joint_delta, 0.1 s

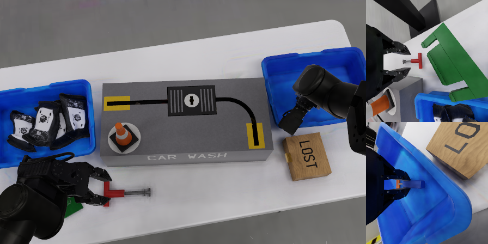R joints 88 -158 -19 -55 -12 2 28, 580 -405 20, 30 -32 -90, 73 68 0, 24. L joints -19 55 -33 -104 170 -14 75, 381 243 78, -5 -40 -92, 98 -17 3, 45. Camera 139 71 1118, 36 -6 -93, -16 -99 0

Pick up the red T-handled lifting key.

R500500500500500500500476 L517477527510496477516499
